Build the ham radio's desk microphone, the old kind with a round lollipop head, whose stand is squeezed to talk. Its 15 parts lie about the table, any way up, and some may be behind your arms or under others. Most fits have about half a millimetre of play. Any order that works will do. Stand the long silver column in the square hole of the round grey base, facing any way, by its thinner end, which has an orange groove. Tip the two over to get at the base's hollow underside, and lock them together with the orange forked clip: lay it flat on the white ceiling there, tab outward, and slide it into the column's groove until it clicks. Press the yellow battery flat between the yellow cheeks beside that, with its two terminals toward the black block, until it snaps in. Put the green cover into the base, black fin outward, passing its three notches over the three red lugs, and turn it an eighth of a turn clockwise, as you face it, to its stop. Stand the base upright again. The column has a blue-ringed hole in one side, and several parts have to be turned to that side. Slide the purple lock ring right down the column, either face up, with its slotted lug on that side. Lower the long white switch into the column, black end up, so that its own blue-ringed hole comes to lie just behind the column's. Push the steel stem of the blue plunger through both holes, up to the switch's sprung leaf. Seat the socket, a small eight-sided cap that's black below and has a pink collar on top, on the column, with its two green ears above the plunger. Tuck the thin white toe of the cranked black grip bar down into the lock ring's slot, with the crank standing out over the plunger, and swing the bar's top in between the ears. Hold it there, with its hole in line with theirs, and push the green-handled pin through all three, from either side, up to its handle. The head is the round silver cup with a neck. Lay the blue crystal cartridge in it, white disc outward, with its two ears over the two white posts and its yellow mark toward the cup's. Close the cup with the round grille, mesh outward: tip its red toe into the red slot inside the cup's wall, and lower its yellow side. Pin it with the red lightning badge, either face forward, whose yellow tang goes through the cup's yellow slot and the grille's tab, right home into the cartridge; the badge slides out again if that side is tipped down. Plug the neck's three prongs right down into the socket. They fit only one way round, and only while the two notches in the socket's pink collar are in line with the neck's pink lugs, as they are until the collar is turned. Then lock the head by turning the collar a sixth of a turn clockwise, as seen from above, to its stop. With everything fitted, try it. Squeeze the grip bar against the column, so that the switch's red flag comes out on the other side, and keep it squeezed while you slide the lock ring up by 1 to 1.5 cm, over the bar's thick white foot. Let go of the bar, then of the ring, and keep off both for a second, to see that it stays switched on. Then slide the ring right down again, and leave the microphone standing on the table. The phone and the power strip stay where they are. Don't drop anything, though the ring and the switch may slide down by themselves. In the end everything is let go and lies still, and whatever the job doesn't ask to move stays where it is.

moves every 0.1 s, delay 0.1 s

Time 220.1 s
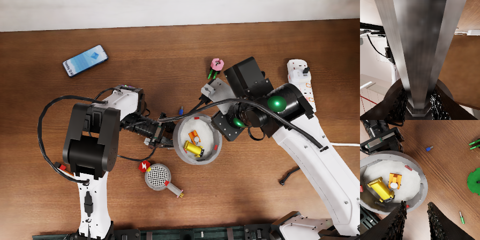C569 R525671316468592521570508571030 L505702310593516467533501594030

R522509529490526498507
R521511528491526498500
R521514528491526498500
R522516528490526497500
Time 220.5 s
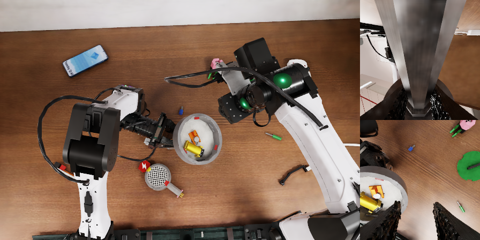C569 R532671325475594521585511551040 L505702310593516467533501594030

R523520528490527497500
R522523528490527497500
R523526527490527498500
R523528527490527498500
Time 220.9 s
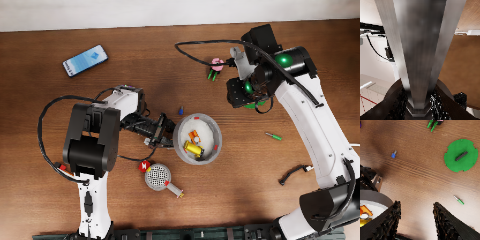C569 R539675334482596519596512527040 L505702310593516467533501594030

R524531527490527498500
R523533527490527497500
R523536527490526497500
R523538526490526497500
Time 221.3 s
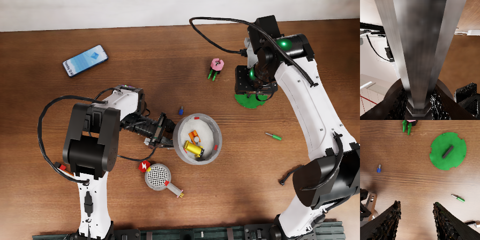C569 R545682343488598516599512501040 L505702310593516467533501594030

R517530517492520498500
R517531517493520498500
R517532520493521498500
R515529517493517498500
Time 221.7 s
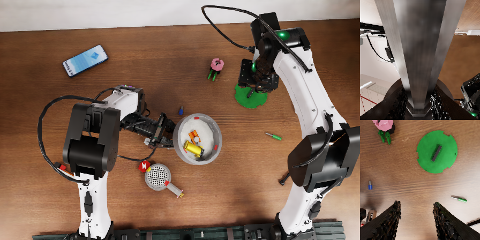C569 R551690349493599511598509480040 L505702310593516467533501594030

R517536517492518497500
R518537519492520497500
R516533516493518498500
R517534513492517498500
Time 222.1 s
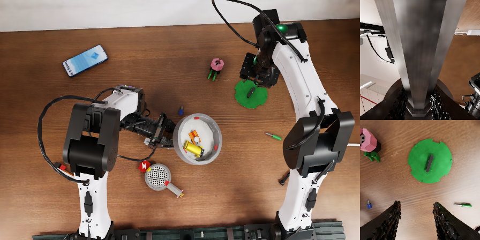C569 R556698357496600507592507461040 L505702310593516467533501594030

R515531511493515498500
R513530512494514498500
R512530508494513498500
R510526505494510498500
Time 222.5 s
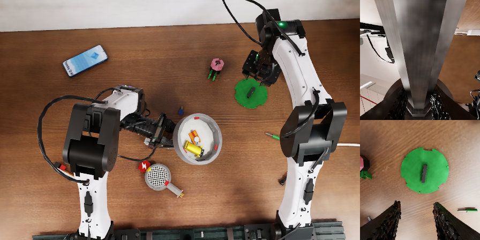C569 R558703361497600505587505451040 L505702310593516467533501594030

R507524502495507498500
R506523500496505498500
R505523499496504498500
R505526498495504498500
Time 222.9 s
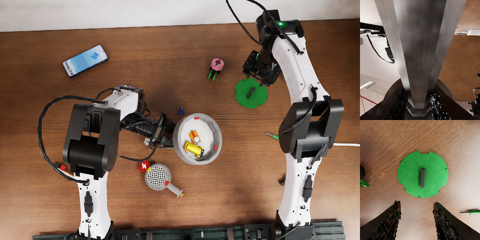C569 R559706362498600503585504447040 L505702310593516467533501594030

R505529497495503498500
R505531496495503499500
R505530494494503499500
R505526493493503499500
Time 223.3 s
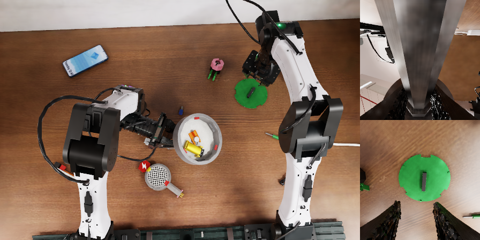C569 R560708363498600505584504446040 L505702310593516467533501594030

R504524494494503499500
R503523494494502499500
R503522494494502499500
R503522494494502499500
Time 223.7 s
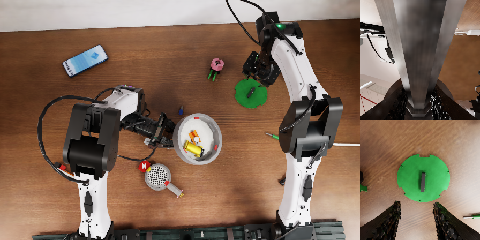C569 R560709363498600504584504445040 L505702310593516467533501594030

R503520494495502499500
R503512496497501499500
R502504499
hold
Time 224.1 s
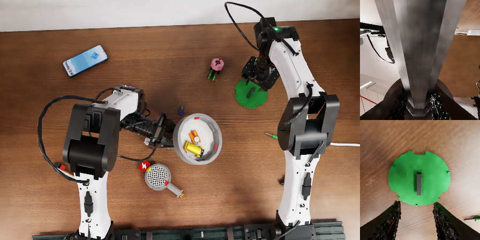C569 R560714361499600499583500444040 L505702310593516467533501594030

hold
hold
R500508501
R501516501
R501515498
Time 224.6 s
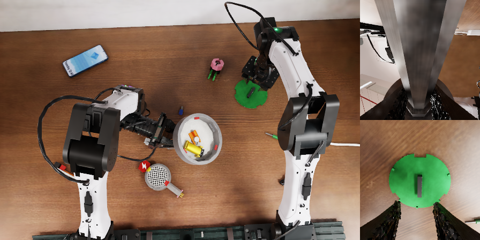C569 R561715362499600500583501444040 L505702310593516467533501594030

R501516497
R501515499500500499500
R501515499
R501513497
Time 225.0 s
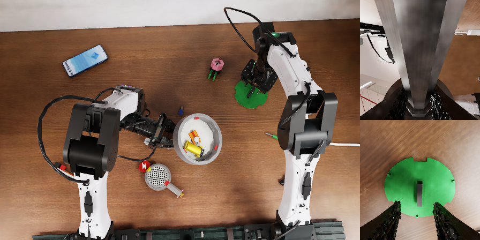C569 R561721362500600501583501444040 L505702310593516467533501594030

R500511498
R500511498
R499510498
R499510497
